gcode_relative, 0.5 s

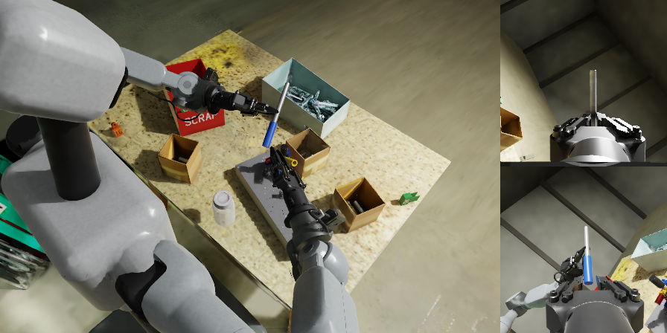R 402 -113 359, 47 88 3, 58 -29 -76, 27. L 477 -41 394, 31 -94 15, -51 -3 86, 12. Camera -48 -480 1045, 43 44 -79, 71 -70 0

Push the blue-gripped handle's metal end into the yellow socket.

T1 G91 G1 X1.7 Y3.3 Z0.3 A-0.2 B-0.2 C0.1 S32.4
T2 G91 G1 X0.0 Y0.0 Z0.0 A0.0 B0.0 C0.0 S0.0
